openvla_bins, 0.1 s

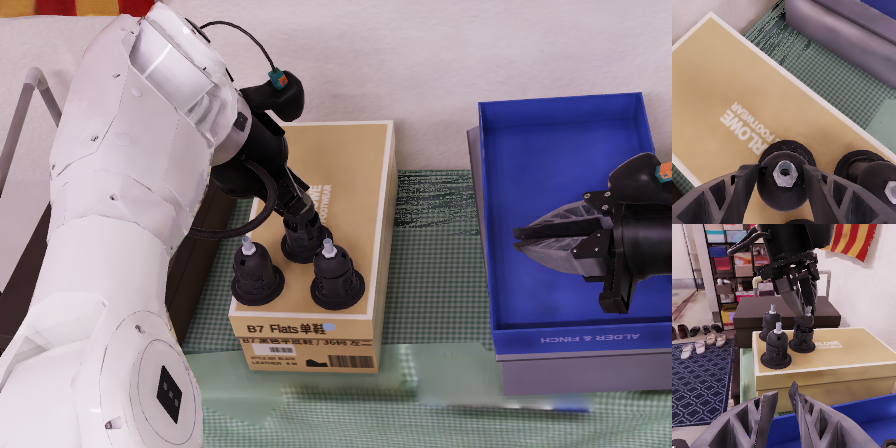R 169 20 912, -85 8 53, 28 -77 57, 15. L -41 -23 1039, 43 37 82, 57 59 -57, 34. Camera 957, -14 -61 -78

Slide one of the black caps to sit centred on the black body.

128 128 128 128 128 128 44 129 128 129 129 126 129 66
